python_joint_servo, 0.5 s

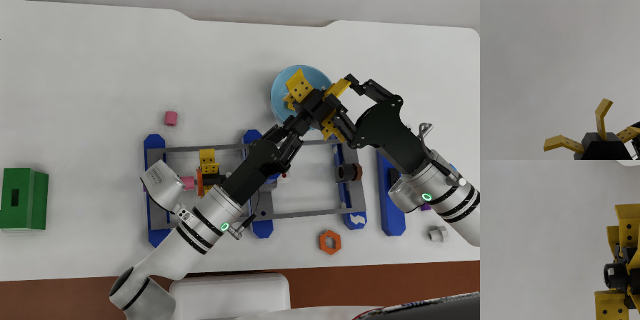R joints 4 82 38 114 58 23 -34, 359 -38 398, 69 72 7, -69 69 -22, 30. L joints 9 -110 -44 -80 -3 -47 109, 332 14 331, 69 -69 22, -49 -22 85, 22. Camera 153 197 892, 23 -17 -96, -5 -98 17
right.servo_j([0.076, 1.424, 0.669, 1.983, 1.020, 0.400, -0.592])
right.gripper.move(0.030)
left.servo_j([0.161, -1.920, -0.769, -1.392, -0.046, -0.814, 1.905])
left.gripper.move(0.022)

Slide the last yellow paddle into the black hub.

right.servo_j([0.029, 1.483, 0.657, 2.007, 1.012, 0.365, -0.658])
right.gripper.move(0.023)
left.servo_j([0.161, -1.920, -0.768, -1.392, -0.048, -0.814, 1.905])
left.gripper.move(0.000)
